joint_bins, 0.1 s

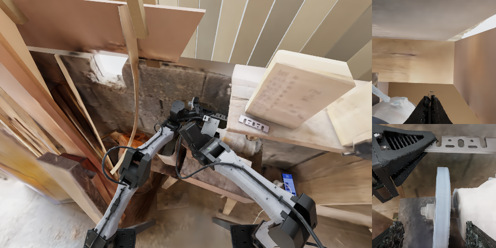R joints 40 104 89 -44 45 49, 408 -117 198, 73 -30 -61, -38 -93 1, 50. L joints -30 157 132 26 51 -93, 528 -153 170, 14 -99 1, 4 2 100, 4. Camera 110 -3 785, 50 -2 -87, -2 -100 1

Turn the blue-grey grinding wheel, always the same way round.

128 128 128 128 128 128 135 128 128 129 127 128 128 0
